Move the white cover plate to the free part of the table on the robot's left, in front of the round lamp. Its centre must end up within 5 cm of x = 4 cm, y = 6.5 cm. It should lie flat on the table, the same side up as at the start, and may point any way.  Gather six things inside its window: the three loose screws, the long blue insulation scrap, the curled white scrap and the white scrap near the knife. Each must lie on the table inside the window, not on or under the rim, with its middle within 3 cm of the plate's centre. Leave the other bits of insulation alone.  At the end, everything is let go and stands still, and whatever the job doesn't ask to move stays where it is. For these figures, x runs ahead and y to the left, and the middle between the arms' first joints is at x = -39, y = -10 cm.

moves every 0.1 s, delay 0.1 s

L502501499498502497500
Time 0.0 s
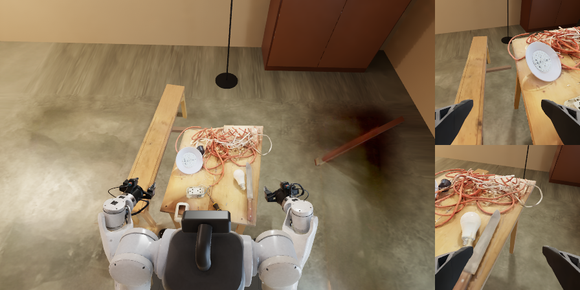C557 R580768364479560577596499527083e567756247 L431768368522558578596501472082e439756249

L504502498497505493500
L506504497493510486500
L509508494490514480500
L511510493488517478500
L514513491486519478500
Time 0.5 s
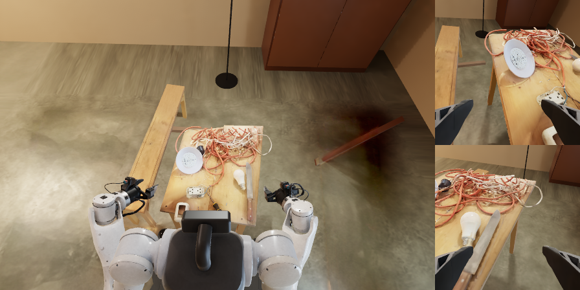C557 R580768364479560577596499527083e567756247 L437770365554558561584470454082e427754254

L520517488484518481500
L525521485482516485500
L530523483482509496500e462474504
L532525483484503507500e444449496
L533526478484498517500
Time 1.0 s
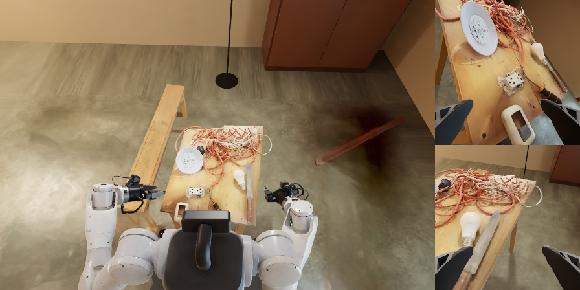C557 R580768364479560577596499527083e567756247 L449779359574560532567444451082e408744262

L533527477483493523500e450441513
L535528474481489529500e464458527
L537531469478486535500e476477544
L537534463473484540500e488494566
L536536456469482546500e505512586
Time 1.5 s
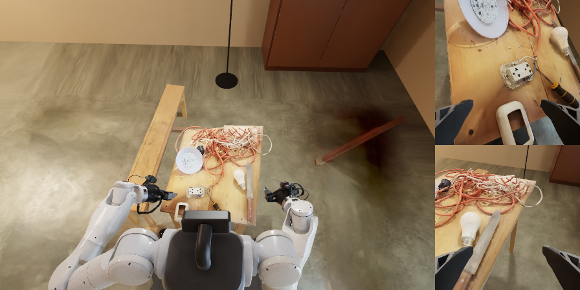C557 R580768364479560577596499527083e567756247 L461784360556576533582455466082e397732269

L533539447463483550500e519520604
L530540438458485554500e519494639
L523536432457490552500e518475644
L506532429458495551500e518462636
L482525435465498547500e514460605
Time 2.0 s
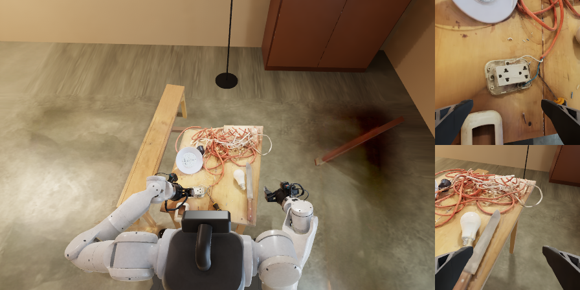C557 R580768364479560577596499527083e567756247 L480792357533592520594468491082e400734292

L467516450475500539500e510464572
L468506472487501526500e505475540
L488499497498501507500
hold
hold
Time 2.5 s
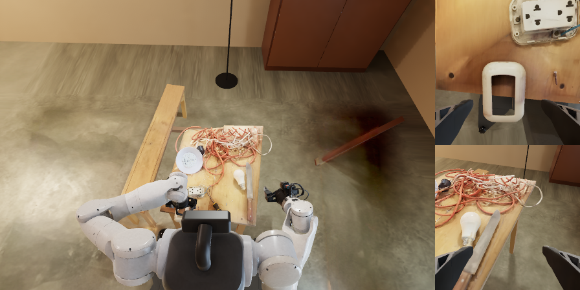C557 R580768364479560577596499527083e567756247 L472796345500600500600500494082e403726312

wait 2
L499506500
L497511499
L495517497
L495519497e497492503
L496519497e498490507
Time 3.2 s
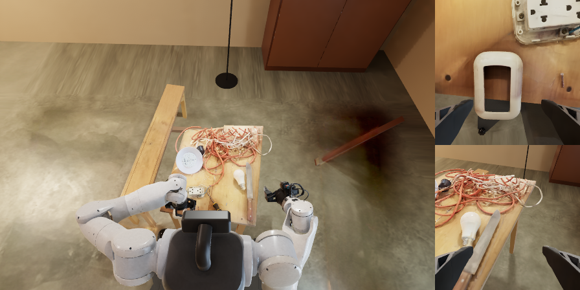C557 R580768364479560577596499527083e567756247 L471802344501600499600499494082e402726312

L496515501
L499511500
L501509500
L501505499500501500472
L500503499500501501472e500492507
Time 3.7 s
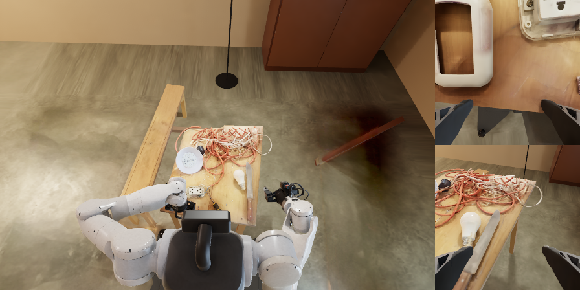C557 R580768364479560577596499527083e567756247 L470807344500600500600500494071e402724313

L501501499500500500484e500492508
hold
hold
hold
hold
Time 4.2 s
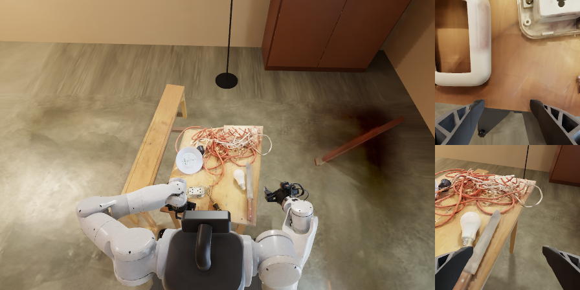C557 R580768364479560577596499527083e567756247 L470807344500600500600500493055e402722314

hold
L500492500
L500483500
L493474513501500500527
L486469525501500500527
L476478540501500500516e494476507
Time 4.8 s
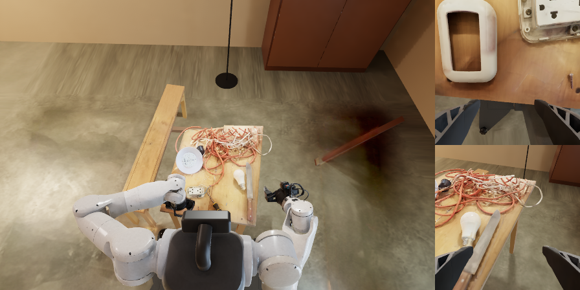C557 R580768364479560577596499527083e567756247 L467798348500600499600500493080e401719315

L470490548e497479508
L474501538
L484506523
L494505509
L498502503
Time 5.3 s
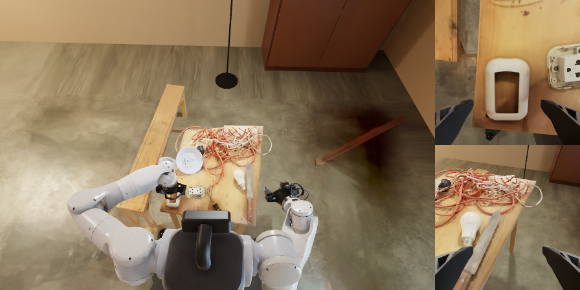C557 R580768364479560577596499527083e567756247 L458797363500600500600500494082e400714317

hold
hold
L501506500
L501510500
L501515499
L501517499500501500500
